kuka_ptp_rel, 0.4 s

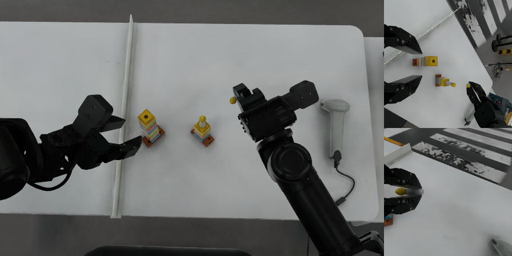R joints -23 -22 28 -97 -105 -4 -60, 539 -140 130, 57 12 -81, -71 -43 -56, 13. L joints -53 68 -64 -126 74 42 15, 414 128 199, 46 -46 -76, -70 -71 1, 51. Camera 116 -23 1155, 31 1 -95, 2 -100 0

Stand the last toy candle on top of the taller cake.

R: PTP_REL {A1 1.78, A2 7.19, A3 -3.96, A4 -4.27, A5 -6.24, A6 -6.95, A7 -6.62}
R: GRIP(0.0)
L: PTP_REL {A1 1.21, A2 1.91, A3 -0.41, A4 -1.30, A5 -0.69, A6 -1.62, A7 -0.19}
L: GRIP(52.4)
